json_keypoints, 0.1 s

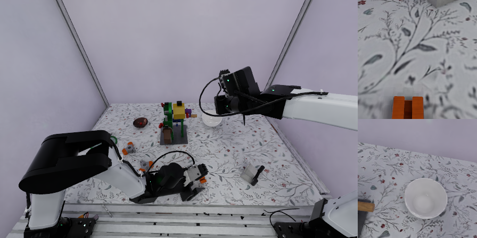R 391 -162 272, 84 9 -54, 17 -98 10, 48. L 167 -66 27, 31 -81 -50, -94 -34 -4, 57. Camera -74 2 598, 74 3 -67, 2 -100 -2
{"right": {"points": [289.9, -172.5, 336.3, 384.8, -128.3, 268.4, 396.5, -195.0, 275.5]}, "left": {"points": [129.2, 30.2, 87.1, 130.3, -79.5, 25.1, 203.0, -53.5, 28.5]}}

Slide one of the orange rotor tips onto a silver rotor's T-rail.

{"right": {"points": [289.9, -172.5, 336.3, 384.7, -127.8, 268.3, 396.6, -195.5, 275.6]}, "left": {"points": [137.4, 26.0, 80.4, 140.1, -83.4, 18.1, 211.6, -57.1, 21.6]}}
